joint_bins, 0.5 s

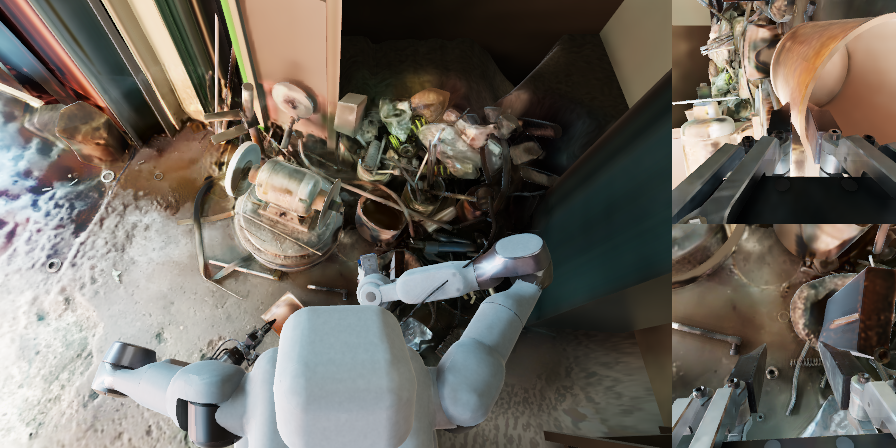R joints 11 51 -89 121 122 3 72, 364 -131 243, 40 -9 -91, 12 -98 15, 44. L joints 42 -37 85 -69 31 13 -68, 246 201 118, 68 -69 -25, -17 18 -97, 12. Camera 10 18 1503, 39 -3 -92, -3 -100 2

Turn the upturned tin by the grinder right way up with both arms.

129 129 127 128 128 129 128 111 125 134 128 116 128 126 135 0
